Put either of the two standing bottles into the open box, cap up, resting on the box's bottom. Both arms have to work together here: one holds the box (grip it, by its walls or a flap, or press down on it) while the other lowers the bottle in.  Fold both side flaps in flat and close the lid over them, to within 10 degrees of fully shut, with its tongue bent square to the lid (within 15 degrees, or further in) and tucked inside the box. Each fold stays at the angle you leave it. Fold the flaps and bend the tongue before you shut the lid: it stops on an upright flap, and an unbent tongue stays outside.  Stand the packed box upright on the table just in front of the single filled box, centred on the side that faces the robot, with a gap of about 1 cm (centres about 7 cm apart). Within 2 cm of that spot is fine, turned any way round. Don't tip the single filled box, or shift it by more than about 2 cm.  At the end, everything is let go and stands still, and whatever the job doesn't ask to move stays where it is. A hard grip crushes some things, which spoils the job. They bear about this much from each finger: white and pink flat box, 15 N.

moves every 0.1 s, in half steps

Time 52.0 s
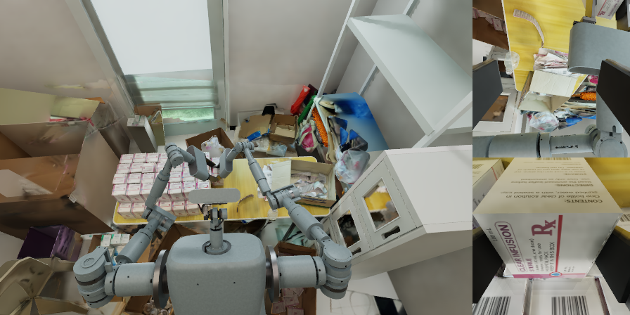C557 R475836433459591498502499400066e550763357 L477776401551585513477500597082e405776346

R496502504
R496504504
R496502504
R496502502
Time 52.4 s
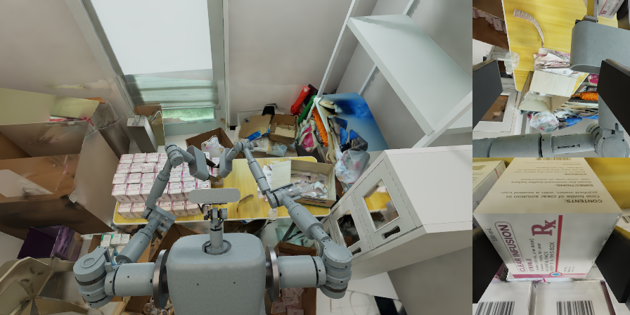C557 R475837434460591499502499400066e549761358 L477776401551585513477500597082e405776346

R496502502
R498502504
R498502504e506484510
R498502502e506486508
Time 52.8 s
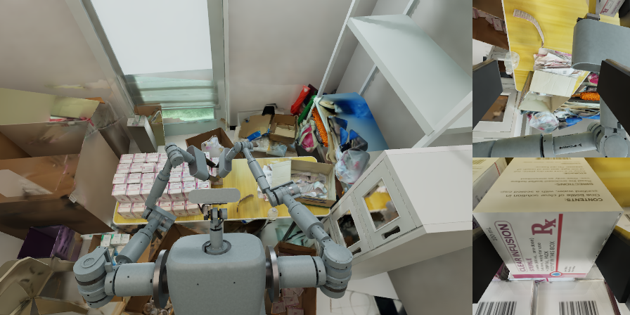C557 R474837434459591498503499400066e549759359 L477776401551585513477500597082e405776346

R500502502
R500504500
R500504500
R500506500
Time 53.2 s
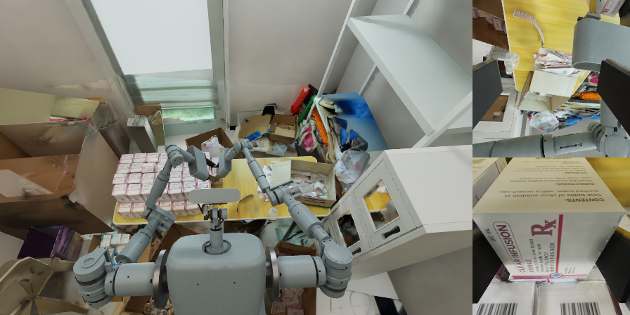C557 R474838434459591499502499400066e549758360 L477776401551585513477500597082e405776346

R500506500
R502504500
hold
hold
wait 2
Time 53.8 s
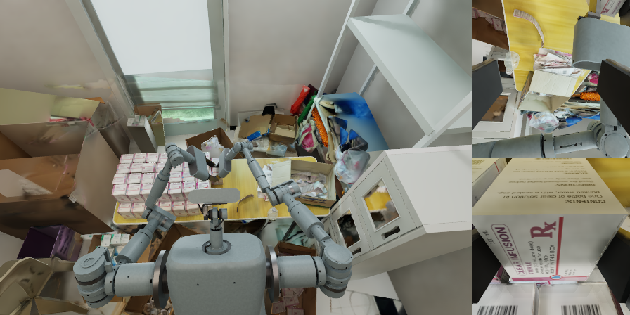C557 R474838435459591499502499400066e549758360 L477776401551585513477500597082e405776346

R500500500500500500506
R500500500500500500506
hold
hold
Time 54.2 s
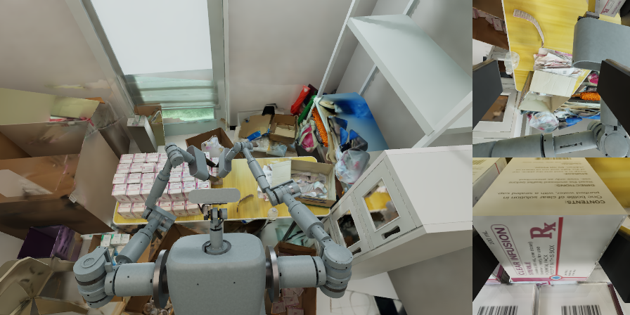C557 R474838435459591499502500400071e549758360 L477776401551585513477500597082e405776346

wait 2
R504490500
R510478500
R522456501
R530438501
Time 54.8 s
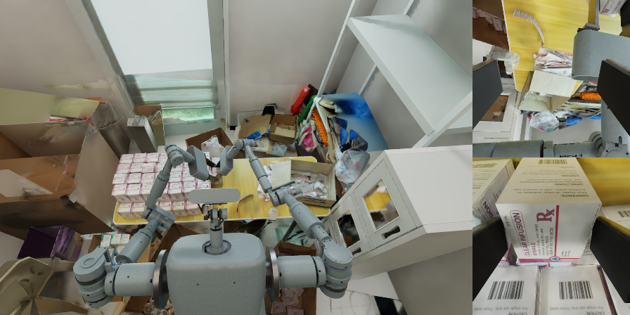C557 R477831435459591499503500400071e552761360 L477776401551585513477500597082e405776346

R534430500
R534428492
R529442489
R523454489e532508505
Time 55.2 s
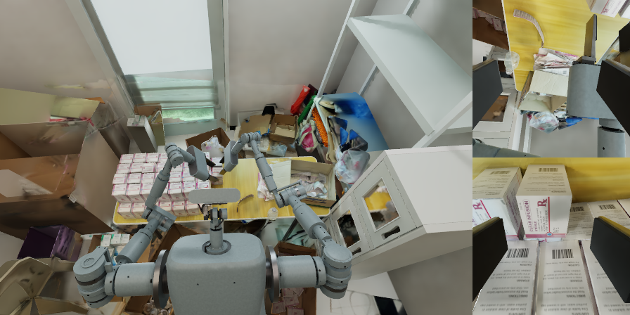C557 R483818433459591499502500400071e557764360 L477776401551585513477500597082e405776346

R512476495e522502505
R506494500
hold
hold
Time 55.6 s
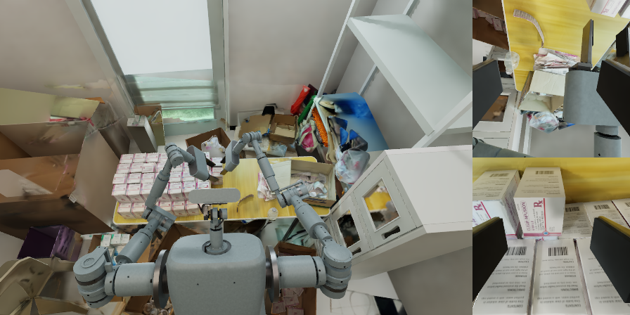C557 R484816432459591499502499400071e560765360 L477776401551585513477500597082e405776346

hold
hold
hold
hold
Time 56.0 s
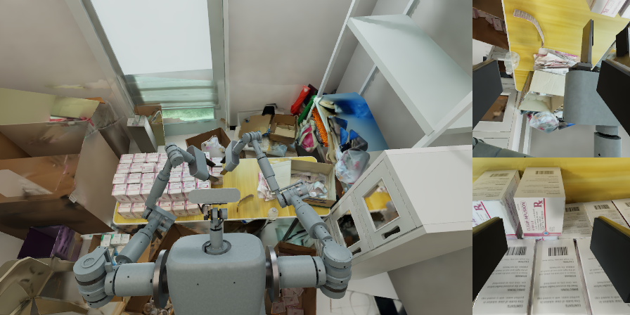C557 R484816432459591499502499400071e560765360 L477776401551585513477500597082e405776346

hold
hold
hold
hold
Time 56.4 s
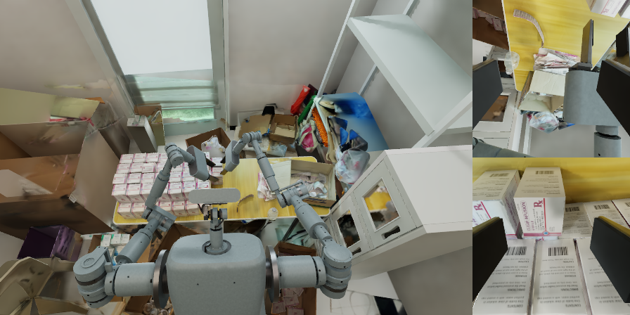C557 R484816432459591499502499400071e560765360 L477776401551585513477500597082e405776346

hold
hold
hold
hold
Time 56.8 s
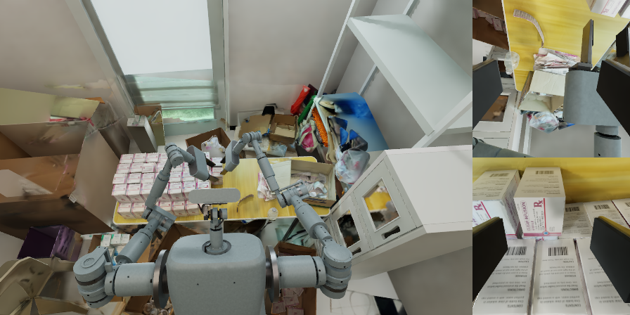C557 R484816432459591499502499400071e560765360 L477776401551585513477500597082e405776346

done
